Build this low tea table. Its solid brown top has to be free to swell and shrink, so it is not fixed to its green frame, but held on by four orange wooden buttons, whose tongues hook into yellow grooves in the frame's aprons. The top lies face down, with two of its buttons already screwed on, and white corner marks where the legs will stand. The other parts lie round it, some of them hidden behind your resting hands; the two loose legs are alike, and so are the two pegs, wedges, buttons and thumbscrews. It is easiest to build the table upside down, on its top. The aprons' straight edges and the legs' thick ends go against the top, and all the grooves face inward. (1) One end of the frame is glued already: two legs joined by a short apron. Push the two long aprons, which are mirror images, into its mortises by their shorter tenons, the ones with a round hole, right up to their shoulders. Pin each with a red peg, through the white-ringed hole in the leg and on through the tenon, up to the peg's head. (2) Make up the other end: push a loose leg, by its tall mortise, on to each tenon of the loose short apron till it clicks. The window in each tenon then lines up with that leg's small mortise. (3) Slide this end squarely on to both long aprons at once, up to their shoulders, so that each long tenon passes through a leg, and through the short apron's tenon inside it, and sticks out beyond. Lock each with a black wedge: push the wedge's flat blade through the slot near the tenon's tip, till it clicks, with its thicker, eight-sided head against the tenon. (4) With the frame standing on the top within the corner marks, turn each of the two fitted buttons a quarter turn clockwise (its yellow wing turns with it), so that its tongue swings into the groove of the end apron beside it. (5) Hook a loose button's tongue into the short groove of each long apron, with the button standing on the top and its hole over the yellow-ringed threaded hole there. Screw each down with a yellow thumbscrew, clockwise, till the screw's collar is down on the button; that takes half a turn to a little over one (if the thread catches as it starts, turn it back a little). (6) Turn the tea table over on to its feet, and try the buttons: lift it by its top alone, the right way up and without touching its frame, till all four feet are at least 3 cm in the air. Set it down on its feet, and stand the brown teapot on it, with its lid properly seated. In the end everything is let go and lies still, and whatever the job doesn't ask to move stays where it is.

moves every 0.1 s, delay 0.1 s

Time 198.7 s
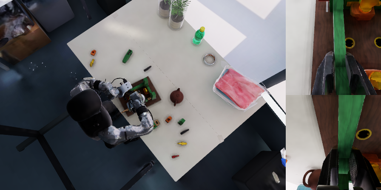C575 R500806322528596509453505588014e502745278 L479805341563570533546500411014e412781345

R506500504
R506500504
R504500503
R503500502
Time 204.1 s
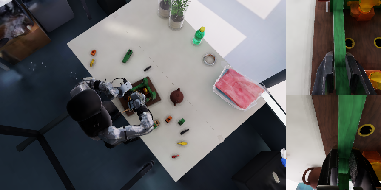C575 R501806323530595510453506588014e502745278 L479805341564570533546500411014e412781345

R494501497
R496501498
R496501499
R496501499
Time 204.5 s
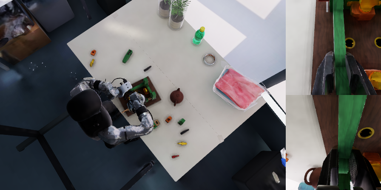C575 R500806322531595510454506589014e502745277 L479805341563570533546501411014e412781345

R497501500
R497501500
R497501500
R498500500
R498500500
R498501500
R498501500
R498501501501499500490
R499502503501498500490
R499502503
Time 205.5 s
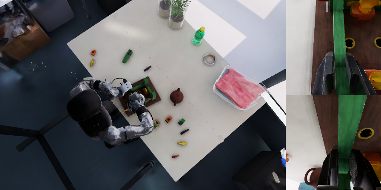C575 R500806322531595510454506589014e502745277 L479805341563570533546500411014e412781345

R500502503
R499502502
R499502502
R499502502
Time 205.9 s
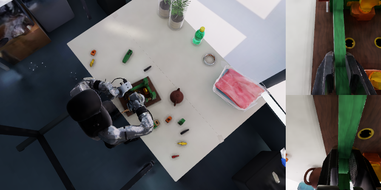C575 R500806322531595510453506588014e502745277 L479805341563570533546500411014e412781345

R499502502
R499502502
R499502502
R499502502
R499502502
R500502503
R500501503
R501501504
R502501504
R503501505
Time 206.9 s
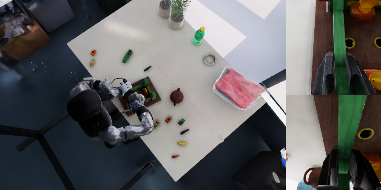C575 R500806322531595510452507588014e502745277 L479805341563570533546500411014e412781345

R504501505
R505501505
R505501504
R505501504
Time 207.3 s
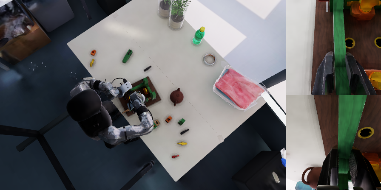C575 R501806322530595510451507587014e502745278 L479805341563570533546500411014e412781345

R506501503
R507501504
R508501505
R509501505
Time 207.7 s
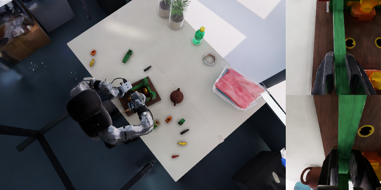C575 R501806323530595510450506587014e502744278 L479805342563570534547501412014e412781345

R510501505502502499490
R509501504503502499490
R500500500500500500490
hold
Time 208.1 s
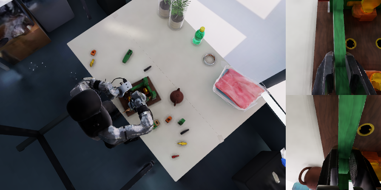C575 R502806324529595510449506586014e502744278 L479805342563570534548500412014e412781345

hold
hold
R502500501501501500490
R502500501503501501490
R502500501504502501490
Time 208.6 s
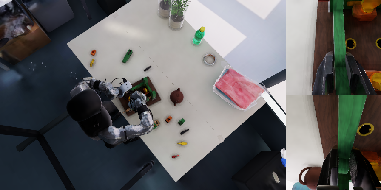C575 R502806324528595510449506586014e502744278 L479805342563570534547500412014e412781345

R502500502504502501490
R502500502504502501490
R502500502504501501490
R501500502504501501490
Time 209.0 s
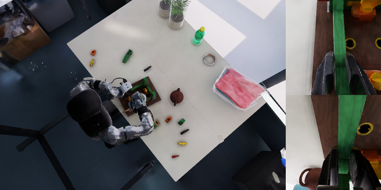C575 R502806324527595513451502587014e502744277 L479805342563570534547500412014e412781345

R502500502
R503500503
R504500504
R505500504
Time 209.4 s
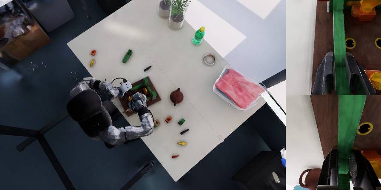C575 R502806324526595515451500587014e503744276 L479805342563570534547500412014e412781345

R506500505
R507500505
R507500506
R507500505
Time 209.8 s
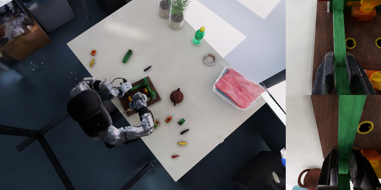C575 R502806324525596515450500586014e503744276 L479805342563570534547501412014e412781345

R500500500500500500490
R500500500
hold
hold
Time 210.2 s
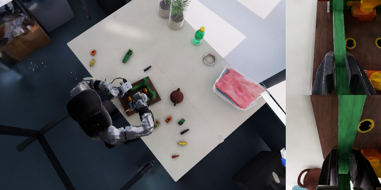C575 R503806324525596515450500586014e503744276 L479805342563570534547501412014e412781345

hold
R501500500500502500490
R500500500
R500500499500504500490
R499500499501504500490
R501500500
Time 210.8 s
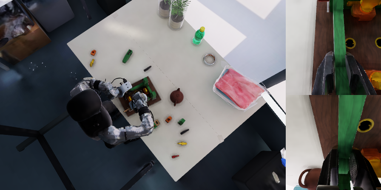C575 R503806324526596514452500588014e503744276 L479805342563570534546501411014e412781345

R502500501
R504500502
R505500503
R506500504
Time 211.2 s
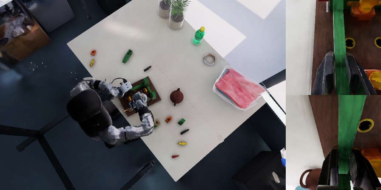C575 R503806324526596514452500588014e503744276 L479805341563570534546501411014e412781345

R508500505
R500500500500500500490
R500500500
hold
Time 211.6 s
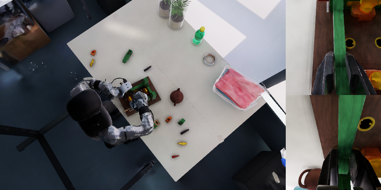C575 R503806324525596513452500588014e502744277 L479805342563570534546501411014e412781345

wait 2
R504500502
R508500504
R510500505 L499500500
R512500506501500500490 L498500499
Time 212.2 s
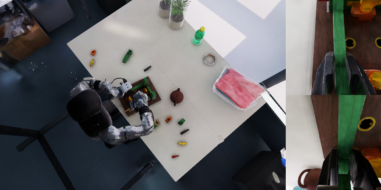C575 R503806325525596513451501587014e502744277 L479805342563570534547501412014e412781345

R511500506 L498500499
R511499505 L497500498
R510499505 L497500498
R509500504502502498490 L497500498
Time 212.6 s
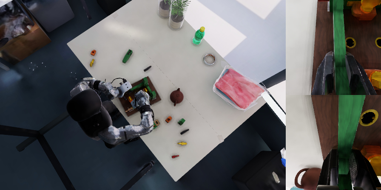C575 R505806326523596513449501586014e502744278 L479805342563570534548500412014e412782345

R509499503502503498490 L498500498
R507499501502503498490 L501500499
R505499500501503498490 L503500500
R505499500501503498490 L503500500
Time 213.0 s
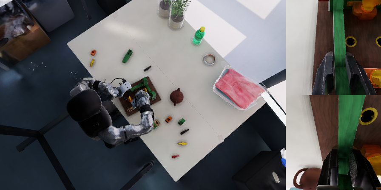C575 R505806326523596513449500586014e502744278 L478805342563570535548501412014e411782345

R505499500501502498490 L502500499
R505499500
R505499500
R506499500
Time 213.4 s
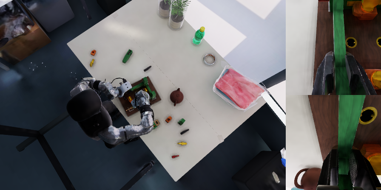C575 R505806326523596514450500587014e502744278 L479805342563570535547501412014e412781345

R505499500
R505499500
R506499500
R504500501 L499500499
R503500503 L498500498
R505500503 L498500497
R506500504 L497500497
R507500505 L496500497
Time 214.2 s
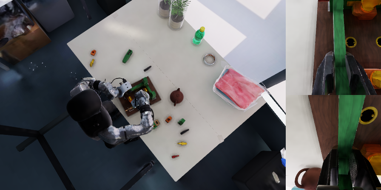C575 R505806326524596513450501587014e502744278 L479805342563570534547501412014e411781345

R508500505 L496500497
R508500505502502499490 L497500498
R507500504502503499490 L498500497
R505500502502503499490 L501500499
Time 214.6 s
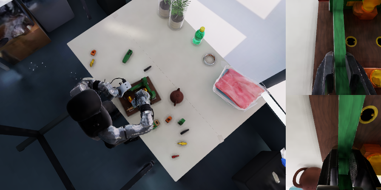C575 R506806327524596512449502586014e502744279 L478805342563570535548500412014e411782345

R502500500503503499490 L503500500
R502500500503503499490 L503500500
L502500500
R502500501
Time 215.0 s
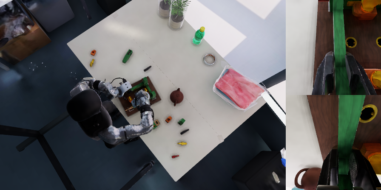C575 R506806327524596513451500587014e502744278 L479805342563570534547501412014e411781346

R502500501
R502500501
R502500501
R502500501
R502500501
R502500501
R502500501500500499524
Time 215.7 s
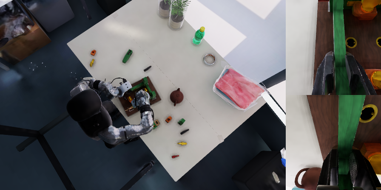C575 R506806327524596514451500587014e502744278 L479805342563570534547501412014e412781346

R501500500500500499524
R502498501501501498518
R504495503502501498500 L499500503
R504489503 L499500503
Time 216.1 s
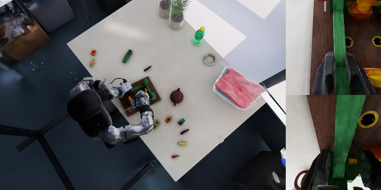C575 R505807326524596513451501587037e502744278 L479805341564570532545500411014e412781345

R503484502 L499500503
R501480502 L499500503
R497481501 L499500503
R497481501 L499500502
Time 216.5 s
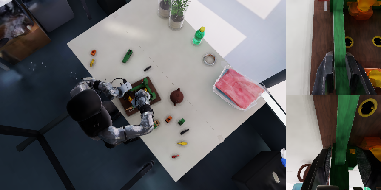C575 R507803326526596514451501587037e502742278 L479805341564570532545500411014e412781345

R497481501 L499500502
R498487501
R498493501
R499497501
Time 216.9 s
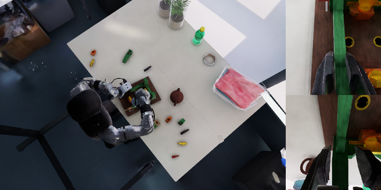C575 R506798326526596513451501587037e503739277 L479805341564570533546500411014e412781345

R499497501
R499497501
R499498501
hold
